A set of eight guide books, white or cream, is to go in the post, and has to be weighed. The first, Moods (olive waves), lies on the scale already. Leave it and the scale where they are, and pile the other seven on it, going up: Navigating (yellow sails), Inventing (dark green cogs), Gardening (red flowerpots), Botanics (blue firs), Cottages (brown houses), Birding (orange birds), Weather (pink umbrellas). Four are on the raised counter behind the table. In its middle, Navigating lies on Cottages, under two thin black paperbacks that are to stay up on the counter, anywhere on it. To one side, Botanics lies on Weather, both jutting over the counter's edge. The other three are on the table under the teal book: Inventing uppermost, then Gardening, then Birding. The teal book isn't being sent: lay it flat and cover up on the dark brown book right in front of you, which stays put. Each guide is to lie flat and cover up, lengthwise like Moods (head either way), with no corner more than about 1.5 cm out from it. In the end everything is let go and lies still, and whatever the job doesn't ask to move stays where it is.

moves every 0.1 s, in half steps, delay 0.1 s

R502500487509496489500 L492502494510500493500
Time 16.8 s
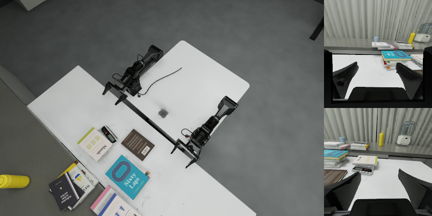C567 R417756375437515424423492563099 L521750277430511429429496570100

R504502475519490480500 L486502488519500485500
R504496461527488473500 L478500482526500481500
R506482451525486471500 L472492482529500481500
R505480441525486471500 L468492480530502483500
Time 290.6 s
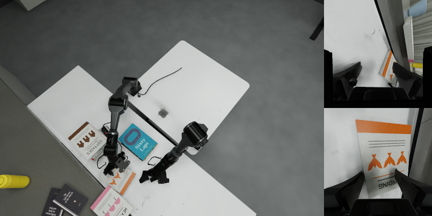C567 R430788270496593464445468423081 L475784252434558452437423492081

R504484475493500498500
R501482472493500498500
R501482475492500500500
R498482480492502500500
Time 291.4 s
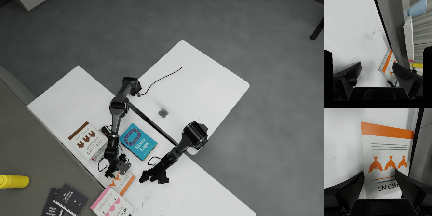C567 R431789267497594465445469422081 L475784252434558452437423492081

R495482488493500501500
R493484490493502501500
R493486493493502501500
R496488496
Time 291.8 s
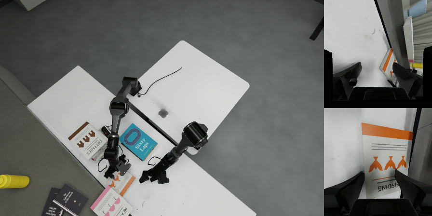C567 R431788265496593462445467423081 L475784252434558452437423492081

R500490500
R501494504
R501496504
R503500506
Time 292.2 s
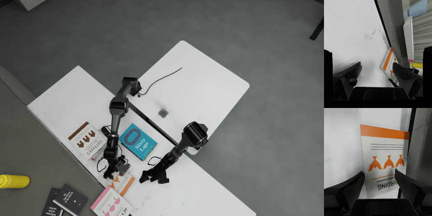C567 R430786265496592460445465424081 L475784252434558452437423492081

R503504506
R504504504
R504508504
R503508503
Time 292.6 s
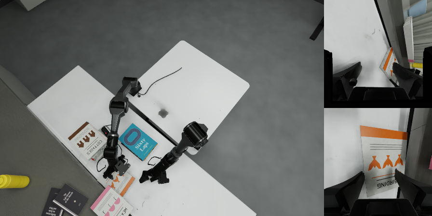C567 R430786265496592460445464424081 L475784252434558452437423492081

R503506503
R503506503
R503506503
R500506503
R504490507502506496500 L500502500
R509476513500510494500
R513462518499514493500
R516450518496516490500
R516460512493526487500
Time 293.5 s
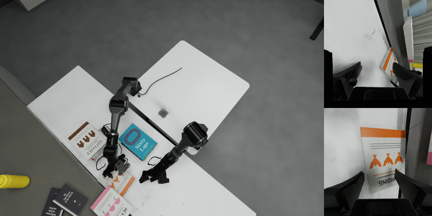C567 R431782267495592460439466429081 L475784252434558452437423493081

R512474508491534484500
R511486503490540480500
R509490498487540480500
R507486496485540481500
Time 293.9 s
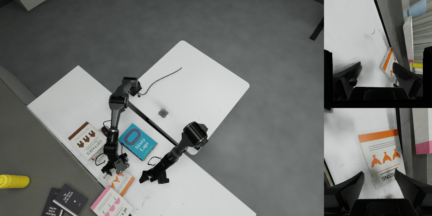C567 R432779269495591458423470444081 L475784252434558452437423493081

R507484493485542481500
R507484493484542482505
R507484493484542482505
R506484492482542481500
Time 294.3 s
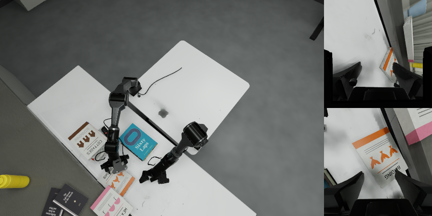C567 R432778270492589455409475466085 L475784252434558452437423493081

R506484492482542481500
R506484492482540481500
R506482492484540482500
R505484490484540482500
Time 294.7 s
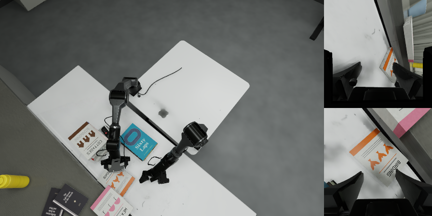C567 R433777270490587452402483491085 L475784252434558452437423492081

R505484490484540482500
R499486487482540484506 L486498491
R495488483481540485506 L474494483
R485490478478542488505 L463492477500500500494
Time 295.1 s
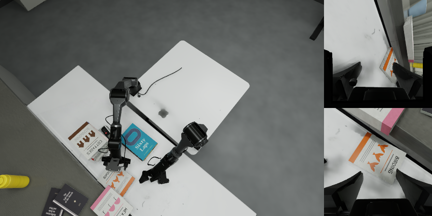C567 R433776270485585450402493516090 L473783250434557452438422493081

R483494475478540488500 L460494477501498499494
R478494474476540489500 L458498481501498499491
R479496471476540489500 L460498483501498499494
R477500472476540489500 L458500484503500500493
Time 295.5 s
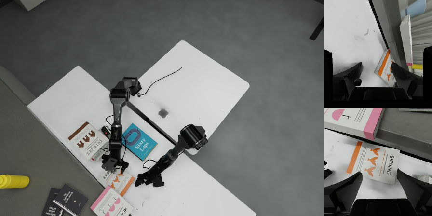C567 R429776268477581446409502541092 L466783247434557451438422493071

R477504472479538489500 L457500485503500500495
R477506472479536489505 L457502488503500500494
R480504472481532491505 L459502491
R486498473482524495500 L469500493
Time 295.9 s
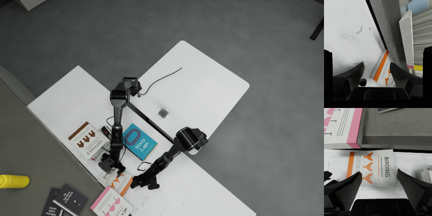C567 R425778267470579446422512561096 L459785244434558452437422493064

R485496478485518498500 L478498496
R485498481487512501500 L482494498
R485500484487510501500 L483494499
R485504484489508502500 L483492499
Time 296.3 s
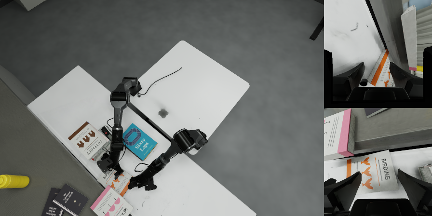C567 R423779266466577446430518569096 L456786243434558452437423493064

R484508488490508501500 L483492499
R483512491491508502500 L484492501
R486510494494504503500 L487490501
R489506491496502504500 L491490502
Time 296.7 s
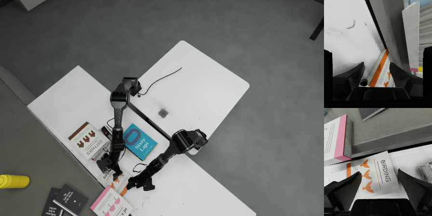C567 R422780265464575445435522573096 L454787243434558452437423493064

R492502491497498506500 L493488501
R492500491497496506500 L494486503
R492498491498496507500 L496486501
R495498491498496507500 L496486501
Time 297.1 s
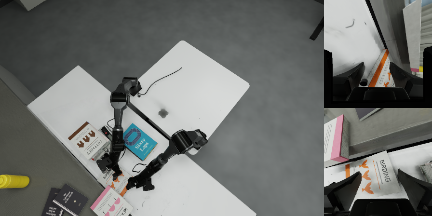C567 R422781265463575445436522573096 L454787243434558452437423492064

R495500494500496506500 L496486501
R497496494 L496486501
R497494494 L499488501
R499494496 L499488501
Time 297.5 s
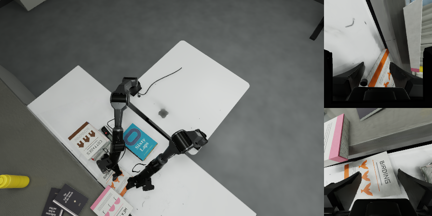C567 R421781265463575445434521572096 L454787243435559452437423492064

R499496499 L497490500
L500494500
hold
hold
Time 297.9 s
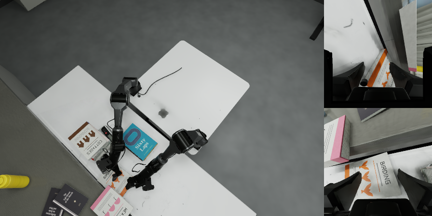C567 R421781264463574444434521572096 L453786243434558452437422492064

hold
hold
R500512503 L500504500
R500526506 L500508500
R501538510 L500510500
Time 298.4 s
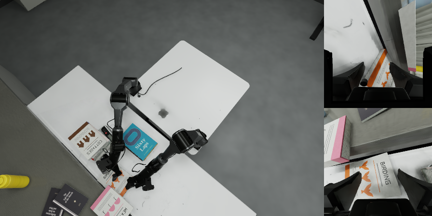C567 R421781264463574444433520571096 L453786243434558452437422492064

R501546516499500499500 L501512501
R511536512500496497500 L499510501
R522522507502492493500 L494510500
R531506501502488493500 L493510498
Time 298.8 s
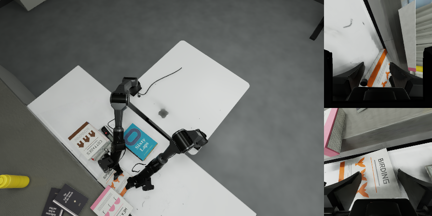C567 R422787266464573442431521570096 L453786243434558452437423492064

R537502502503486492500 L492508497499502501500
R540502502502486490500 L490506498
R547500501502486487500 L490506498499504501500
R552500498501484486500 L489504497
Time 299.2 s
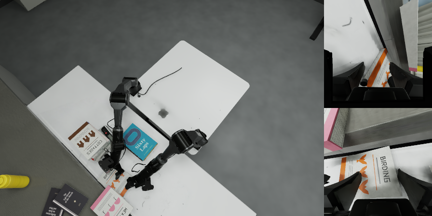C567 R424787266470576442427521565096 L453786243434558453437423492064

R557500497501484486500 L489504497499504501500
R548498496499490487500 L492504497
R538498497496494490500 L494506497
R541500503498496489500 L506508503
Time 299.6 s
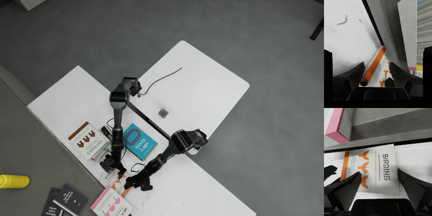C567 R427787266476577441424522561097 L451786244433558454438422494064

R548500508498496489500 L517508509
R556500514499496487500 L526506514
R559500517500496489500 L535504517
R559500517502498487494 L535500517
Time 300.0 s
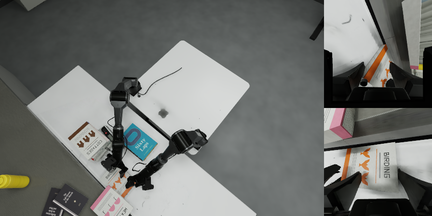C567 R431787268478578441423523559097 L454787245433558454437423494064

R559500517502498487494 L535498517
R560502518501498486495 L532498517
R561502520502498487500 L533500518
R561504520502498487500 L533502518
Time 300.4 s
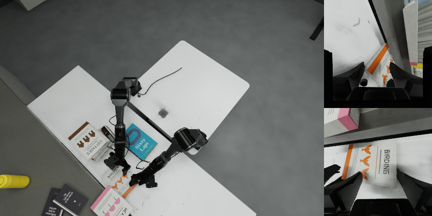C567 R436786270481579442422524558090 L459786248433558454437422494064

R559504519501498486500 L533502518500500500500
R546504515502500487500 L524502511
R542506513502500487500 L522502509
R539506513502500487500 L522504509
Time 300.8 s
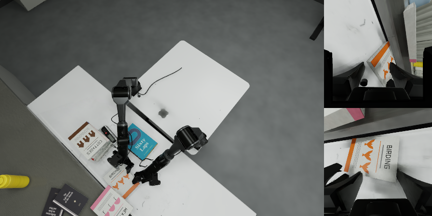C567 R440786272484580443422526558090 L463786250433558454437422495064

R543506515503500489500 L525504510
R538506511502500490500 L520506506
R535506511502500490495 L518506505
R535508514502500490495 L518506505
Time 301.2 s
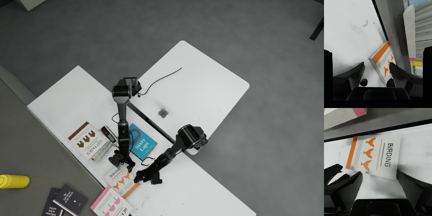C567 R442785274485581443423527557088 L465786252432558454437422495064

R538508514502500490500 L522506507
R540508514502500490500 L521506508
R534506510502500490500 L517506506
R528506507500500492500 L511508503
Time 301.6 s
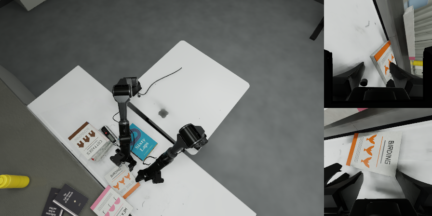C567 R445785275487581443422527557086 L467785253432557454437422495064

R524508505500502492500 L508508500
R521508505502502493500 L507508499
R521508505502502493500 L508508500
R521508505502502493500 L508508500
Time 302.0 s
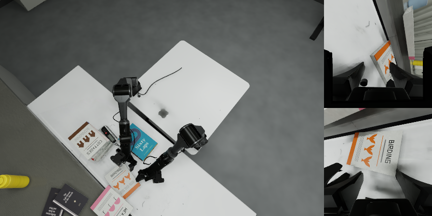C567 R445785275487581443422527557086 L468785253432557454438422495064

R520508504502500493500 L506508500
R514508503 L503506500
R510506502 L501504499
R504506502 L503504500
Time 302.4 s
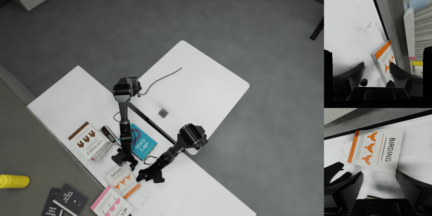C567 R447785276489582444424530558086 L468785253432557454438422495064

R500504500 L503504500
R500504500 L501504501
R500504500
R500504500
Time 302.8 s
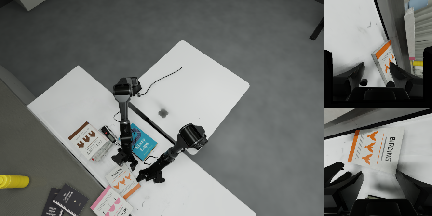C567 R447785276489582444424530557086 L468786253432557454438422495064

R500504500
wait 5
R493500507 L505498493492510497500
R487498515 L511496485483522496500
R479496522 L515492481476530495500
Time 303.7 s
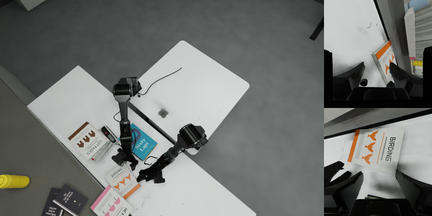C567 R447786276490582443423529556086 L469786252431557454437423499064

R473494527 L516490482473534495500
R466490513500508500500 L511490482473536495500
R459480494494510500500 L505490482473536495500
R454476483492512500494 L492494480473536495500
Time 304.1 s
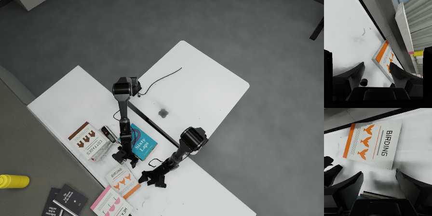C567 R446788280491583445424529558086 L472785249425553461436426522064

R453476478490512498494 L478492476472536496500
R453478475490514498494 L469490472470536497500
R454480474490514498500 L464488470469534499500
R454482474493514498495 L462488467470532500500
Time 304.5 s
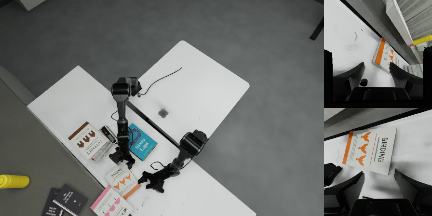C567 R442788277489582444427532560078 L468786246419551471441432544064

R456482476493512498500 L463488469473528500500
R460480480493510501500 L470488473479522501500
R465480486494508500500 L474488478484512501500
R469480487494508500500 L475488479490506501500
